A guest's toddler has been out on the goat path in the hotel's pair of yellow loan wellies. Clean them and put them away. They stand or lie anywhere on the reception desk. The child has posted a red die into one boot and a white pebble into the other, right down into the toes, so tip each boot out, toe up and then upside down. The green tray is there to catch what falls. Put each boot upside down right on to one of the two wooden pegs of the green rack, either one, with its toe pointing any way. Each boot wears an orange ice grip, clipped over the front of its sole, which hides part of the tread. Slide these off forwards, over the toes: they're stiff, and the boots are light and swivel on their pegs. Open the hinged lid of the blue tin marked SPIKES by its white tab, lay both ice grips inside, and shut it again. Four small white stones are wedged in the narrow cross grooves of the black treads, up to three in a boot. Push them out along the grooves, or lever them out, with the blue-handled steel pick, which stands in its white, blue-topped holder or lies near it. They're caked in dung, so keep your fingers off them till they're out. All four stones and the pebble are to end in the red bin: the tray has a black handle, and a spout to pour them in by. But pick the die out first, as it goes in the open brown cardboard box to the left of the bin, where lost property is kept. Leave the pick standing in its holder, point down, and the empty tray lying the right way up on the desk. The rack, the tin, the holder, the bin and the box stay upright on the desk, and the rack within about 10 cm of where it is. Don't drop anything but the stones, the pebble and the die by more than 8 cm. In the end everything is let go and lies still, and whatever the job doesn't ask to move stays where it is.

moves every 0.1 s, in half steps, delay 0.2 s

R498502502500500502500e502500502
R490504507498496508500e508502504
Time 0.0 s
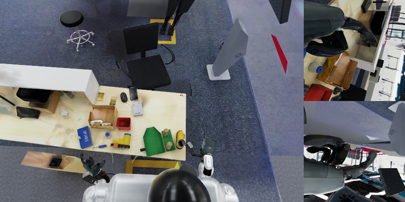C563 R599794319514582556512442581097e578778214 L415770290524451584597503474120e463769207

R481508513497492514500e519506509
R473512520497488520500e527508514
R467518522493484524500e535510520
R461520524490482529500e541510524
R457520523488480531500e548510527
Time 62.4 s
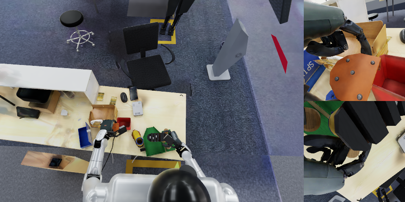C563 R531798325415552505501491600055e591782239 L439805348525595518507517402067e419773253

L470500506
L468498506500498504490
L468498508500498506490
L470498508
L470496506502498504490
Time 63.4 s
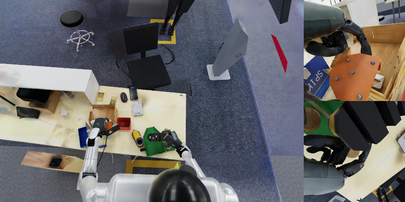C563 R531798325415552505501491600055e591782239 L425804352519596520509519402067e413770255

L468494506
L470496504500498504490
L468494504
L470494506502498504490
L468494506
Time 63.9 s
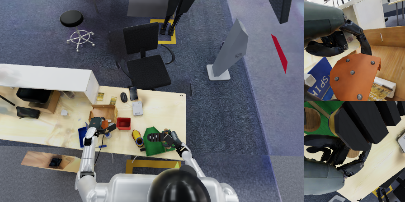C563 R531798325415552505501491600055e591782239 L418803353517596522510520403067e411768256

L470494504500498504490
L468494504500496504490
L470494504502496504490
L468494504
L470494502500498504490
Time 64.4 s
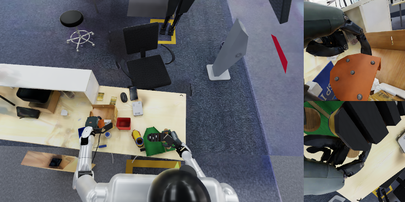C563 R531798325415552505501491600055e591782239 L411802354514596523511522403067e408766257

L468492502
L468492502502498504490
L468492502
L470492502500498504490
L470490504
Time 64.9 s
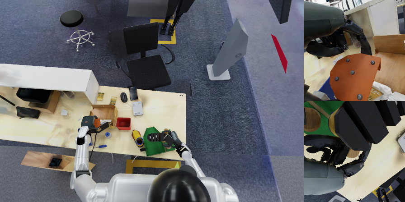C563 R531798325415552505501491600055e591782239 L404800355512596525512524404067e405764258

L470490502502498504490
L468492502
L470494500500498502490
L470490500500496504490
L470488502
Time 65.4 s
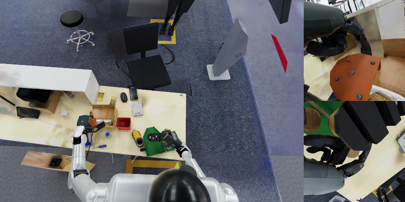C563 R531798325415552505501491600055e591782239 L397798355509596526513525404067e403762258

L470490502502498502490
L470490500502498502490
L470490500502496504490
L470488500
L470490500
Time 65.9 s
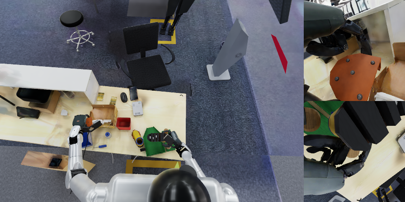C563 R531798325415552505501491600055e591782239 L390795356507596528515526405067e400760259

L472490500500498502490
L482492499
L484492499502498502490
L482492499
L480494497
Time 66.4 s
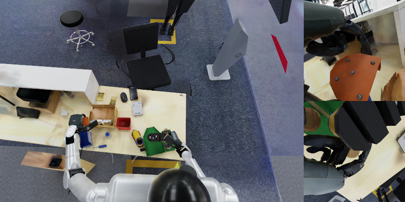C563 R531798325415552505501491600055e591782239 L385793356505596529516528405067e398758259

L480494499500498502490
L480492499
L484492499
L486494499502498502490
L488496499
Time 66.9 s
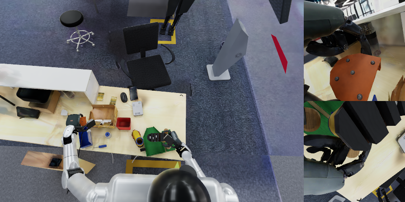C563 R531798325415552505501491600055e591782239 L381791355504596529517528406067e397757259

L488498499
L488498497
L490494499
L490496499
L490496499500498502490
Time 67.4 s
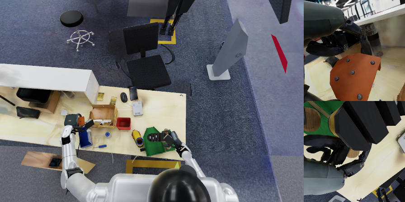C563 R531798325415552505501491600055e591782239 L378790355503595530517529406067e396756259

L490496499
L490496499
L490496499
L490496499
L490496499
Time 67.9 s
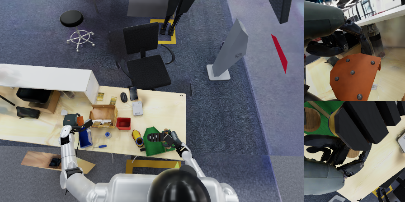C563 R531798325415552505501491600055e591782239 L377789355502595530518530406067e396756259

L490496499
L490496499502498502490
L490496499
L494500498
hold
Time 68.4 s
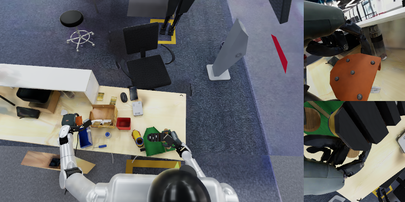C563 R531798325415552505501491600055e591782239 L375788355502595531518531406067e395755260

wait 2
L490532493494494502490e508508506
L482604475480484503490e533526516
L498662458468480502490e556538525
L518638461472486498490e549532521
L517560483488494497490e523514509
